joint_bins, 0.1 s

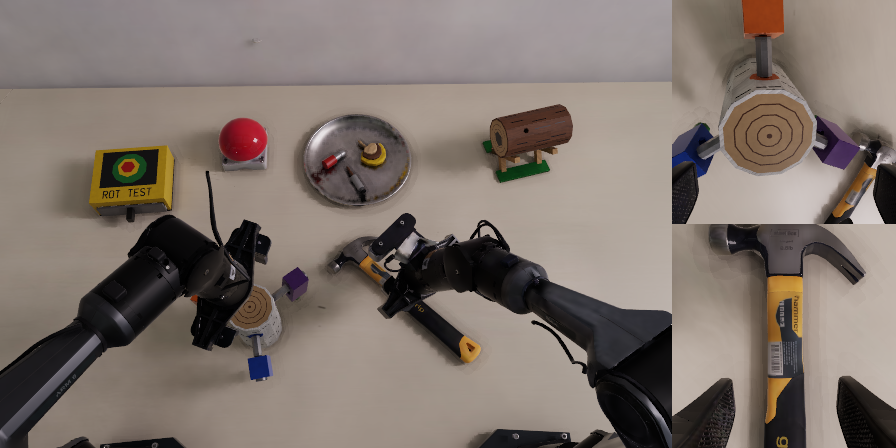R joints 23 98 -48 17 26 -29, 285 -103 64, 24 29 -93, 71 -70 -4, 54. L joints -37 84 -62 -3 64 -104, 228 127 178, 14 -11 -98, 92 -36 17, 95. Camera 1 1 876, 43 0 -90, -2 -100 0

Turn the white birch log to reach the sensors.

done
